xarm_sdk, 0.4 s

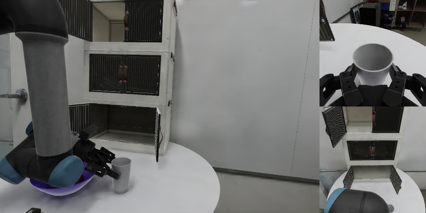R 549 -162 73, 18 -86 -47, -98 -21 0, 60. Camera 45 -376 351, 98 16 -11, 17 -98 5
arm.set_servo_cartesian([548.6, -162.2, 72.7, 179.5, -61.6, -77.5])
arm.set_gripper_position(596)

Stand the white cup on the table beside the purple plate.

arm.set_servo_cartesian([547.2, -154.7, 83.2, 179.6, -61.5, -77.5])
arm.set_gripper_position(845)
